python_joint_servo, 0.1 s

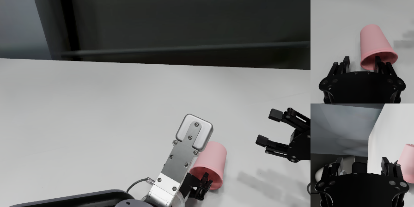R joints -3 46 -9 -90 114 48 22, 437 -194 162, 53 84 -3, 4 -7 -100, 66. L joints -43 27 88 -101 -68 16 45, 429 -75 35, 69 -46 -56, -55 -83 1, 49. Camera 174 29 483, 71 -6 -70, -4 -100 5
right.servo_j([-0.060, 0.797, -0.158, -1.565, 1.997, 0.845, 0.390])
right.gripper.move(0.066)
left.servo_j([-0.748, 0.468, 1.542, -1.758, -1.190, 0.273, 0.786])
left.gripper.move(0.049)

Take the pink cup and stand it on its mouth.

left.servo_j([-0.753, 0.449, 1.538, -1.726, -1.192, 0.269, 0.770])
left.gripper.move(0.050)
